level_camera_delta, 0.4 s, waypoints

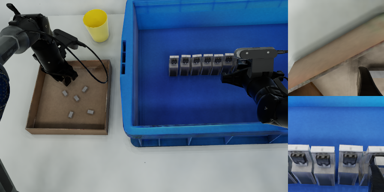R 225 627 399, -1 54 84, 100 1 0, 15. L -285 691 411, -1 100 -5, 85 -2 -53, 27. Camera 715, -6 89 45, 100 6 0

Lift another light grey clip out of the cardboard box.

R499502503499500500497 L502508503502500500501
